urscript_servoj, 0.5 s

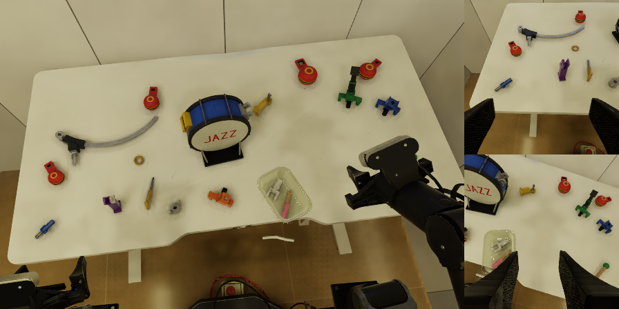R joints 8 46 -56 3 60 -18, 219 -269 300, 70 14 -70, 33 -93 15, 43. L joints 4 -2 -26 0 67 0, 98 316 202, 81 8 -59, 8 -100 -2, 100. Camera -7 -15 868, 43 -3 -90, -7 -100 -1
servoj([0.1366, 0.7956, -0.9729, 0.0449, 1.0405, -0.3183]) # right
rq_move(144) # right
servoj([0.0763, -0.0426, -0.4615, 0.0004, 1.1716, -0.0082]) # left
rq_move(0) # left

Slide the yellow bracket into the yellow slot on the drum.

servoj([0.1285, 1.1113, -1.1778, 0.1124, 1.0017, -0.4407]) # right
rq_move(146) # right
